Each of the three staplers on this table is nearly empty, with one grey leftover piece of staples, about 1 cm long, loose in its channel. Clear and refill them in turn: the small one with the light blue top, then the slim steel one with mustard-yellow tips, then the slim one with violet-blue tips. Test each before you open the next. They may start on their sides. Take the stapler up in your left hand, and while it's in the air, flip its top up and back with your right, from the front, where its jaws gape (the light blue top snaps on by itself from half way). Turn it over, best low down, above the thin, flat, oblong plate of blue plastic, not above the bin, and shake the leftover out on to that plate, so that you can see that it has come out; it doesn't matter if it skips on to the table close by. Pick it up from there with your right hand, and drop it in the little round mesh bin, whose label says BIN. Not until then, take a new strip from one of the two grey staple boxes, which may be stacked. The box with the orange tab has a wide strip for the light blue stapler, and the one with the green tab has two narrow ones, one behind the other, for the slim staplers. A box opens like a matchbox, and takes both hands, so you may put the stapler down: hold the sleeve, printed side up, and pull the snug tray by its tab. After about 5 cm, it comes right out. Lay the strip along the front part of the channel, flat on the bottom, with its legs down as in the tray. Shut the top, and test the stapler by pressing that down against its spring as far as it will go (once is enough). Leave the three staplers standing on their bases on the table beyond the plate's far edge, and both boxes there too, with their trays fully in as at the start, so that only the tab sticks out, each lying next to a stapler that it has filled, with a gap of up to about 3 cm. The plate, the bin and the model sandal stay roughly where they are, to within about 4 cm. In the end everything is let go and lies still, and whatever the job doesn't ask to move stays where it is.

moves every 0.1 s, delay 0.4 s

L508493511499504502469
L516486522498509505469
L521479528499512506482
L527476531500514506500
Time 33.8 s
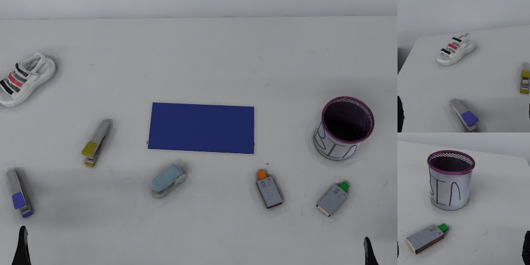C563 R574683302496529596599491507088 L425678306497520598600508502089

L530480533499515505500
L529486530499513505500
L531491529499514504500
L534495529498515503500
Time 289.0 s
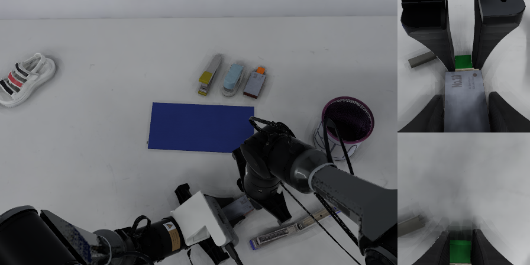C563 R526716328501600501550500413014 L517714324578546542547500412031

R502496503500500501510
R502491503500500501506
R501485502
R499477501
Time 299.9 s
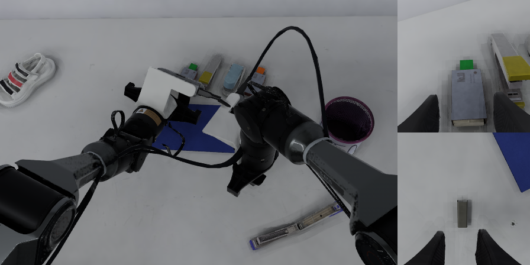C563 R525708338504600499558499582021 L492708386537545581591501458038

hold
hold
hold
hold
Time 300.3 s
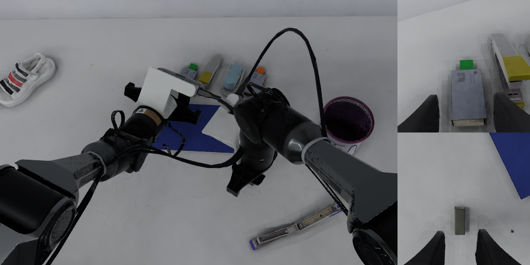C563 R525710338504600499557499582021 L492708386537545581591501458038

R499498500
R499498501
R500497501
R500498501
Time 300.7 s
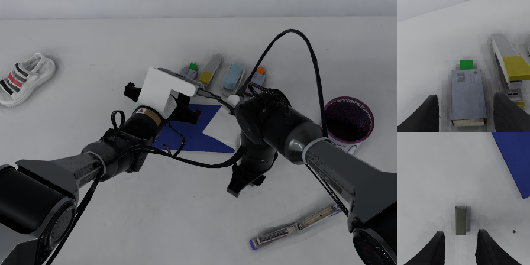C563 R525710338503600498558500582021 L492708386537545581591501458038

R500498501
hold
hold
hold
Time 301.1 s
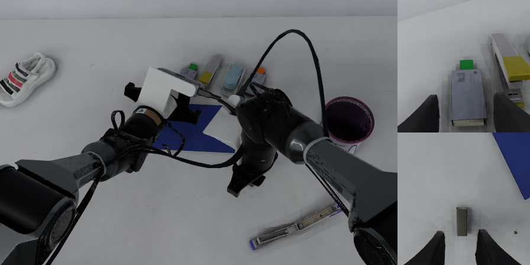C563 R525710338502600498558500581021 L492708386537545581591501458038

L488497492500502500511
L476495483500503500511
L468492477499505500506
L467489473500506499500
L471490469499506499500
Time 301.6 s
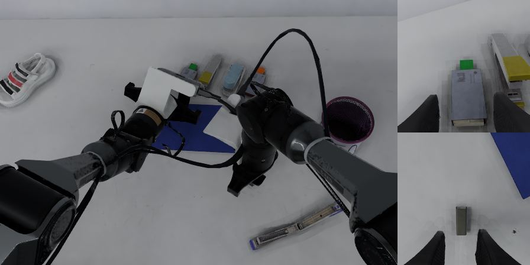C563 R525710338502600498558500581021 L492708385537545581591501458040

L475494466498506499500
R499503500499499499500 L486497461498507500500
R498506501498499497500 L496499458498507500500
R498509501497499496500 L503501456498508500500
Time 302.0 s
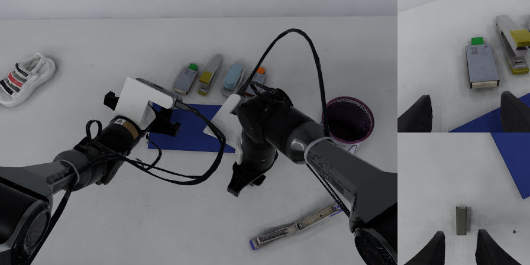C563 R525710338502600498558500581021 L482706378541546578588501453048

R498509501498499497500 L502503470498505500500
R499510499497499496500 L506503469498505500500
R499510499497499496500 L509504464497506500500
R498511499497499495500 L511504456497507500500
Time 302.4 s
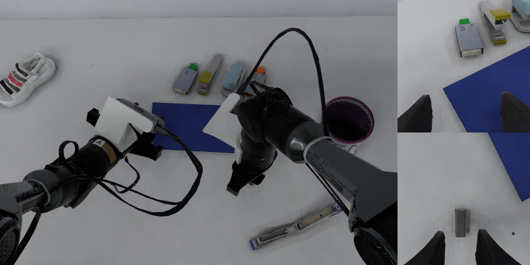C563 R524710339502600498558500582021 L478703365547547574584500446048

R500510498497500495500 L511504454497508501500
R500508498498500495500 L511504454497508501500
R501507498498500496500 L511505455497508501500
R501505498498499496500 L511505455498509501500
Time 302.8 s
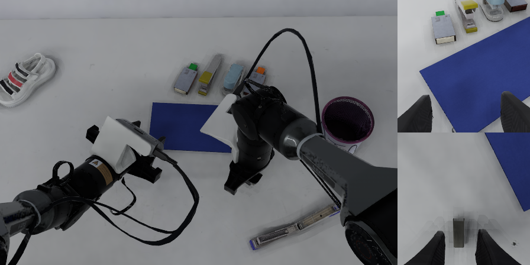C563 R524713339503600496558501582021 L479702354552548571581500441048

R501504498499499497500 L511504455498509502500
R501503498499499497500 L511504457498508502500
R501503498 L506506471498505502500
R501502498 L504507475497503502500
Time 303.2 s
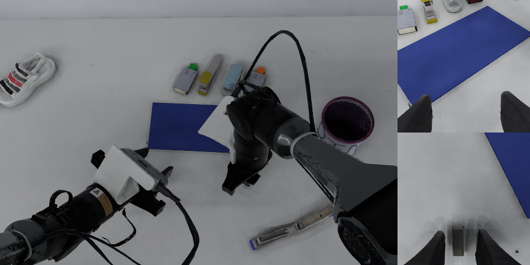C563 R523715339505600495558501581021 L483700340559548565575499434048

R502502498 L503507477497503502500
R502502498 L503508476497503502500
R501501499 L502510479496502503500
L501511483496501503500
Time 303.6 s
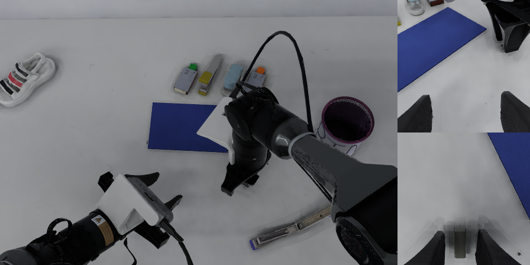C563 R523715339506600495558501582021 L487697328565546560568500427048

L500512486496501503500
L499513488496501503500
L498514489496501504500
R500500500500500500495 L498513493496500503500
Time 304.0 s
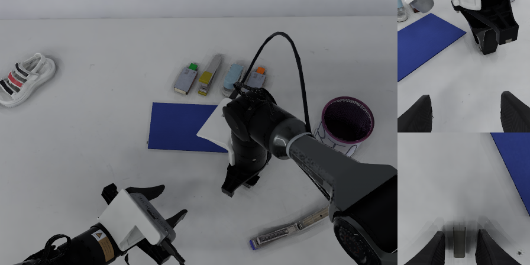C563 R524715339508599494557500582021 L490695321568545558564500424048

R500500500500500500495 L497512496497499503500
R500500500500500500492 L497510498497499502500
R500500500500500500493 L497509499497499502500
R500500500500500500494 L497511499497499502500
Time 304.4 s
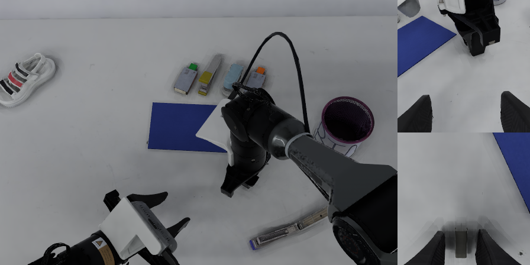C563 R523715339508599494557500582020 L491694318570544556563501422048

R500500500500500500495 L497513499496499503500
R500500500500500500495 L497514499496499503500
R500500500500500500495 L497514499496499503500
R500500500500500500495 L497515499496499503500
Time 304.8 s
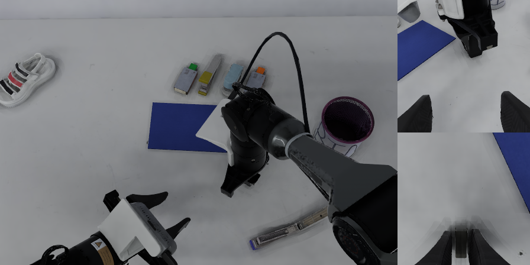C563 R523715339508599494557500582010 L491692318570543557563501422048

R500500500500500500495 L497514499496499503500
R500500500500500500506 L497514499496499503500
L497511499497499502500
L498508499
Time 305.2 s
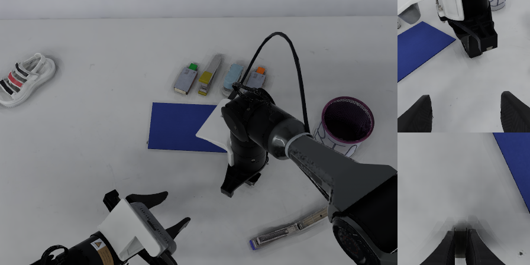C563 R523715339508599494557500582007 L491692318570542557563501422048

L499504499
hold
hold
hold
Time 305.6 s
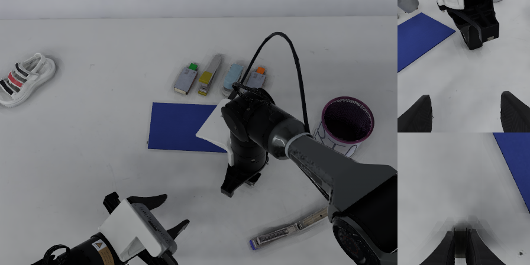C563 R523715339508599494557500582007 L490695318569545556563500422048

R500494500502500503500
R500487500503500505500
R500481499505502508500
R499478500506504509500
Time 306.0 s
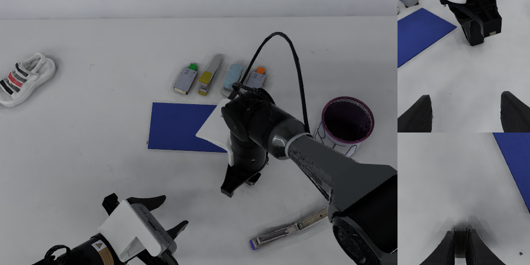C563 R523715339508599494557500582007 L490696318568546556564500423048

R500484496504511508500
R500490493501518505500
R500495490499523504500
R500497490498525503500
R499498489498526503500
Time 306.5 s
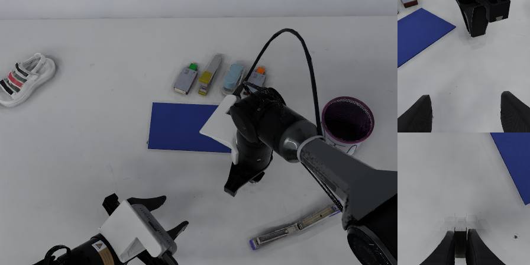C563 R524710338503600498558500581007 L490696317569546556563500423048

R499498489498526503500
R499497488498526503500
R498497488498525503500
R498497487498525503500
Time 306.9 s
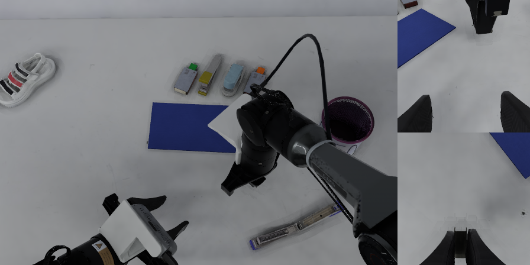C563 R524709335502600497575501566007 L490695317569546556563500423048

R497498487497525503500
R497498487497525504500
R497499488498525503500
R497499487498524503500
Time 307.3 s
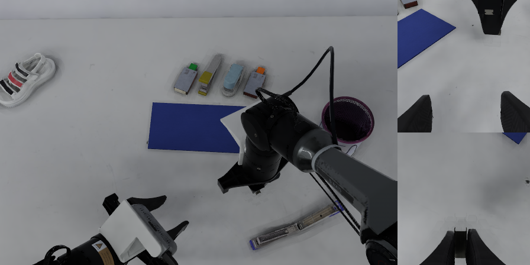C563 R525708332500600495590502543007 L490695317569546556563500423048

R497499488498525503500
R496499488498525503500
R496499488498525503500
R496499488498525503500
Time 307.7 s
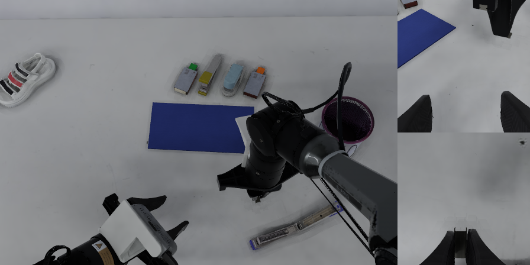C563 R526707328498600492598503517007 L490695317569546556563500423048

R497500488497525503500
R497500488497525503500
R497501488497525503500
R497501488497525503500
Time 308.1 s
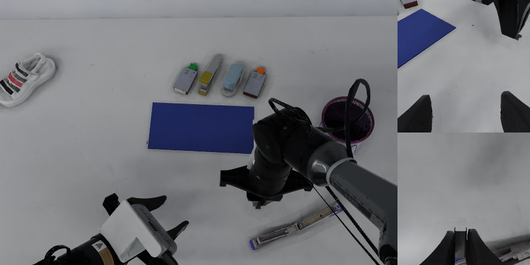C563 R526706324496600492599504490007 L490695317569546556563500423048

R497501488497525503500
R497501488497525502500
R497501488497525502500
R496502487497525502500
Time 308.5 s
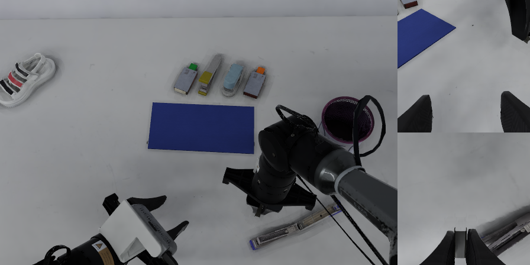C563 R526705321493599491593504464007 L490695317569546556563500423048

R496502487497526502500
R497502488497526502500
R497502488497526503500
R497502488497525503500
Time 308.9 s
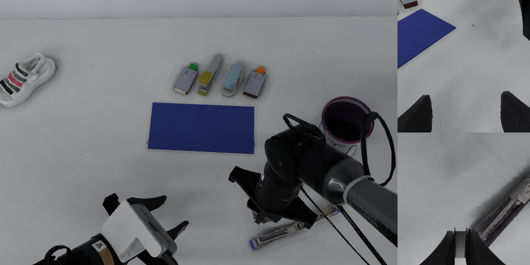C563 R527704317490599491581503441007 L490695317569546556563500423048

R497502488497525502500
R497502488497525502500
R497501489497525502500
R497502492498518502500
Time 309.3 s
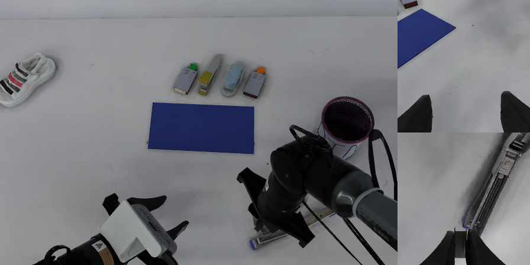C563 R527703313487599492562502422007 L490695317569546556563500423048

R498506496498511502500
R499510499499505502500
R500513500499503502500
R500514500
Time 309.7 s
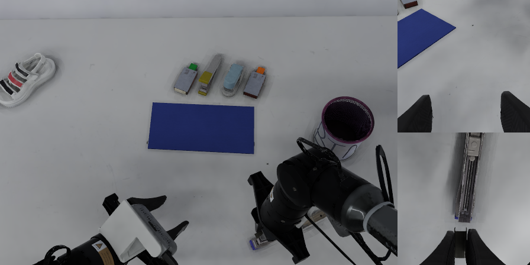C563 R527702310485599494540501408007 L490695317569546556563500423048

R501513501
R500511501
R500509500
R500509499
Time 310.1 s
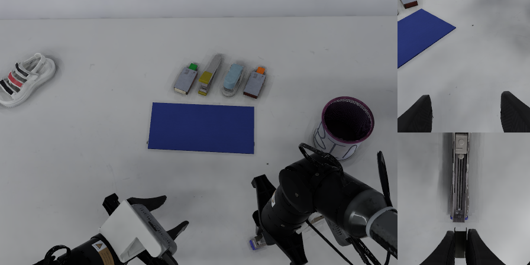C563 R527703309484599495535501406007 L490695317569546556563500423048

R500509499
R499509500
R499507500
R500505500
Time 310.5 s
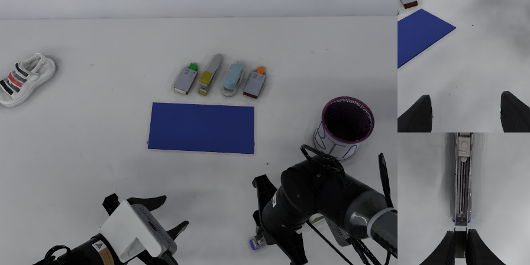C563 R527704309484599496535502406007 L490695317569546556563500423048

R500502500
hold
hold
hold
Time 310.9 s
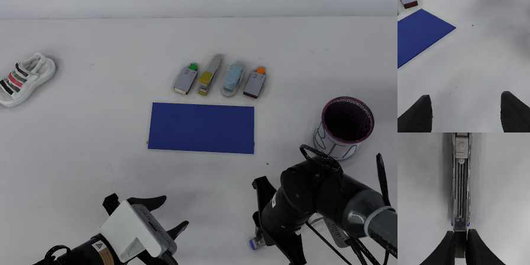C563 R527706309483598495534501406007 L490695317569546556563500423048

hold
R502503501
R505506502
R504506502
R504506502499500499500
R504506502
R505507501
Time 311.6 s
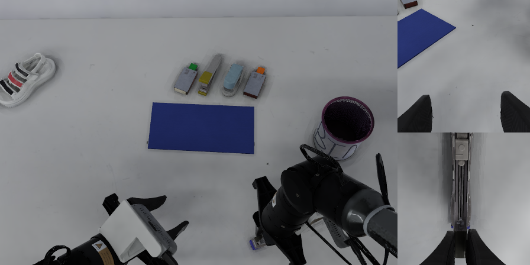C563 R527707309483598494534500406007 L490695317569546556563500423048

R504504501
R502503500
R501503500
R500504500
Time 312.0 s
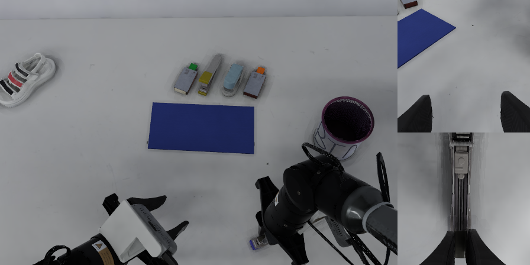C563 R529709310484598494534499406007 L490695317569546556563500423048

R500506500
R500506499
R500504499
R501502499
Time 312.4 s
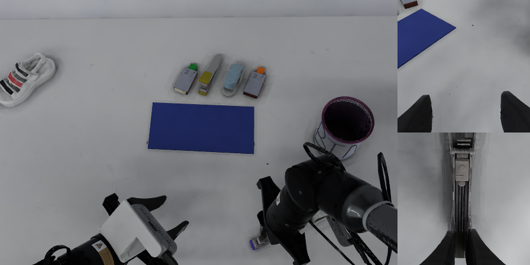C563 R529710310484598494534499406007 L490695317569546556563500423048

hold
hold
hold
hold
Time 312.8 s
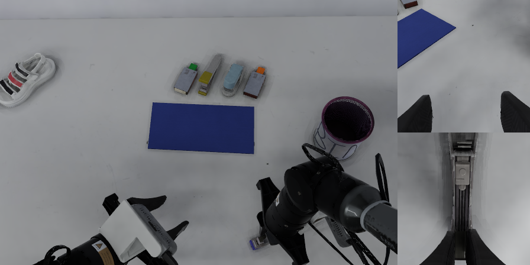C563 R529711310484598494534499406007 L490695317569546556563500423048

hold
hold
R500501499500501500514
R500501499500501500507
hold
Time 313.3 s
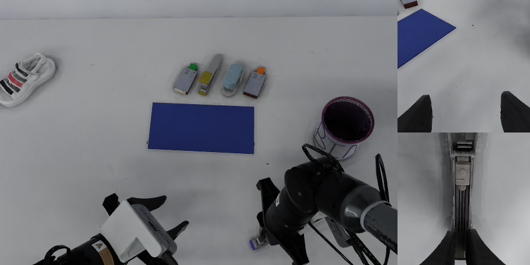C563 R529711310483598494534500406007 L490695317569546556563500423048

hold
hold
hold
hold
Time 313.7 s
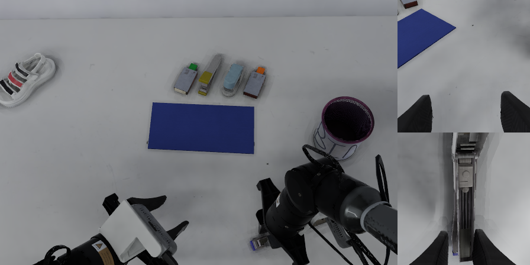C563 R529711310483598494534500406015 L490695317569546556563500423048

hold
hold
R497493499
R495487498
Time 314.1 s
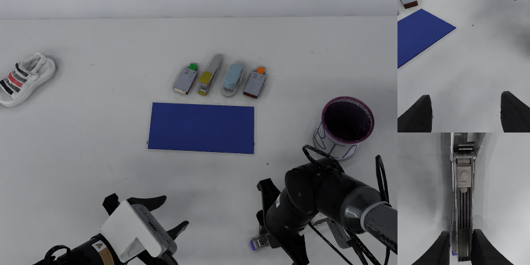C563 R529711310483598494533500406014 L490695317569546556563500423048

R493482498
R492478498
R494482500
R497487502
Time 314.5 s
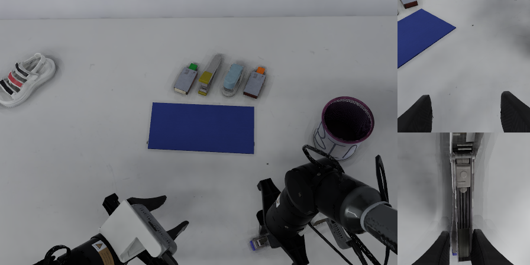C563 R529711310483598494532499405014 L490695317569546556563500423048

R498492503
R499493503
R499493504
R499493504
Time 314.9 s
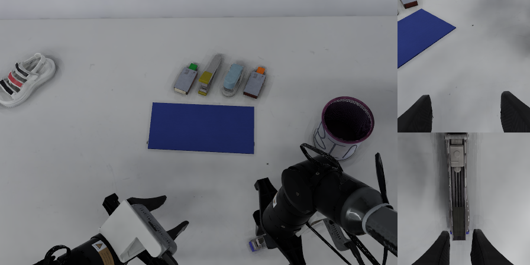C563 R527707309483598492531498405014 L490695317569546556563500423048

R499494503
R499497501
hold
hold
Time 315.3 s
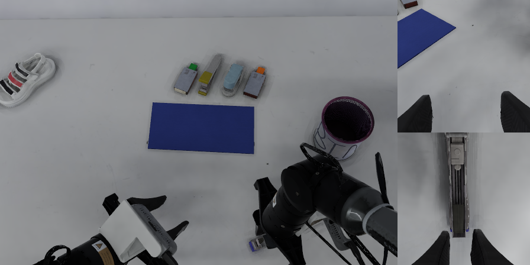C563 R527707309483598493531498405014 L490695317569546556563500423048

hold
R507488503501500501495 L514504495500505500500
R513477505502500501495 L527508490500509500500
R518471506503500501495 L536510488501512500500
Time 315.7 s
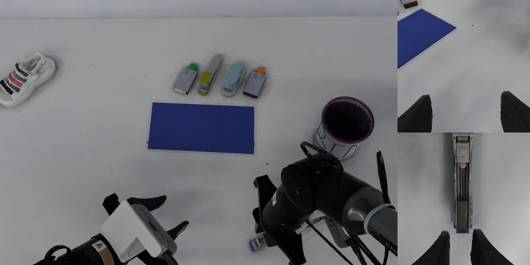C563 R527706309483598494532499405014 L490695317569546556563500423048

R525474509503500501495 L541507489503514498500
R530478510503500500495 L542505488503514498500
R531482511 L541504488503514497500
R534488512502500500500 L542504486503515498500
R536494513 L544505486503515498500
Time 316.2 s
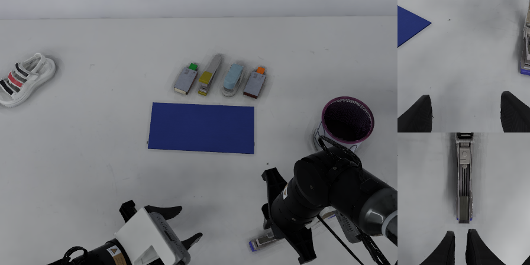C563 R530698310482598496532502405005 L497700313573548549556499417048

R536498513501499499500 L543504486503515498500
R538503513 L530499491503511498500
R537506512 L516495496503506497500
R535507512499499499500 L508492500502503497500
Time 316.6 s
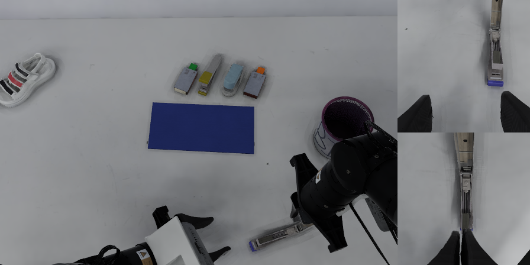C563 R541692314481598499531505405000 L510704309580547538543499410048

R523507507 L506491501502502497500
R518511505497499499500 L505490501502501498500
R516513505497499499500 L505490502
R516513505496499499500 L504491501
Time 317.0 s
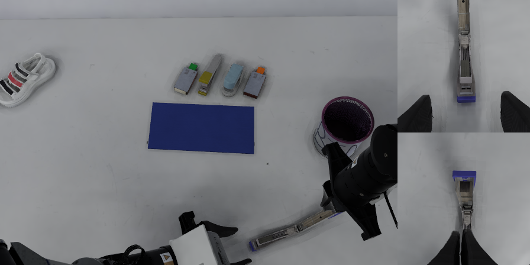C563 R553692318482598501531506405000 L517707306583547530534500406048

R515512505497499499500 L502493501
R512511505 L501496500
R511510504497500500500
R510510504
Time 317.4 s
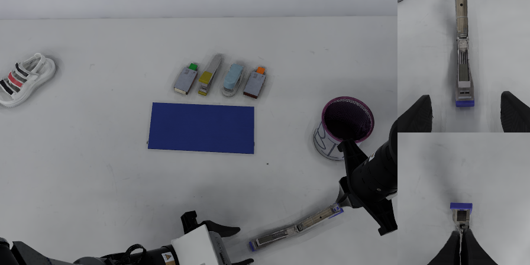C563 R559693319483598499531505405000 L518706306584545530533500406048

R510510505
R509510504
R507508504498499500500
R504507503
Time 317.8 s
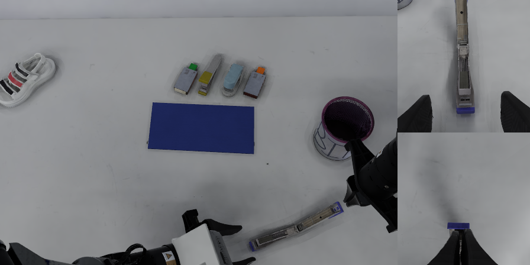C563 R562695320483599497532502405000 L519705306585544530533500406048

R503505502
R502505501
R502505501
R502505501
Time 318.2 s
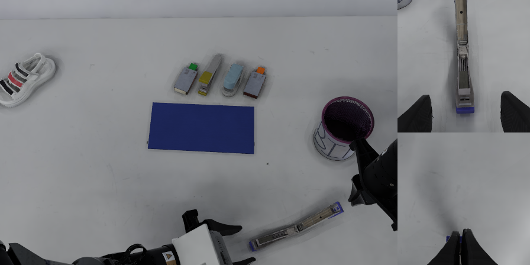C563 R564697321483598496532501405000 L519705306584544530533501406048

R502504500
R501502501
R501501501
hold
